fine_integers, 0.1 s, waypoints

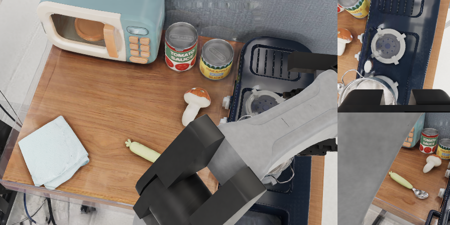R 286 -261 100, 31 17 -94, 15 -98 -13, 7. Camera -26 -103 822, 44 7 -90, 17 -99 0
28589,-26081,9966,-29425,-1888,-4819,683

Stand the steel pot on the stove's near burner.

28613,-26761,8320,-29126,-2003,-4732,0
